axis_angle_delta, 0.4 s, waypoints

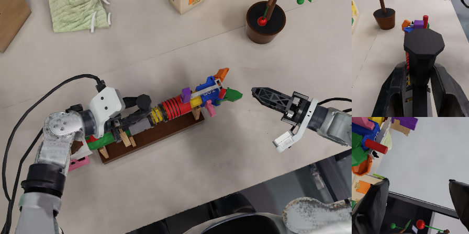R 273 -179 215, 72 69 -9, -17 30 94, 64. L 324 43 193, 9 -93 -36, -100 -9 0, 22. Camera 66 65 940, 28 -10 -96, -33 -94 0

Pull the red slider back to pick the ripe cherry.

right position: -0.5 -0.1 0.1; rotation: 0.11 0.17 -0.98 0.6
left position: -2.3 -0.3 5.4; rotation: -0.53 -0.08 0.84 13.5; gripper: 0.0
